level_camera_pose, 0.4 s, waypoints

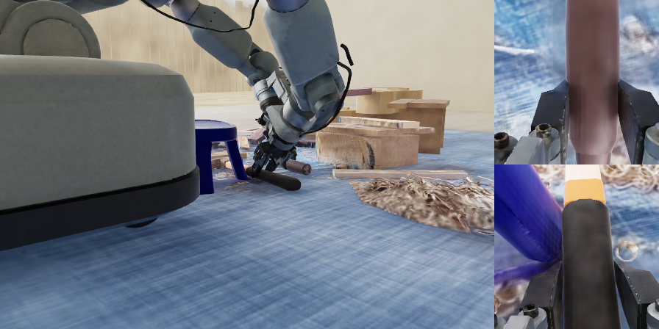R 30 231 1087, -36 72 60, 86 0 52, 32. L 112 229 1190, 24 85 -48, -90 1 -44, 26. Camera 245, 0 19 98, 100 0 0
R507558522464572560586500552032 L528557548524585452410501456026

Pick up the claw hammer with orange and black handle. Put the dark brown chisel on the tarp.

R509555522464572560586500552000 L527552549523585452410500456000
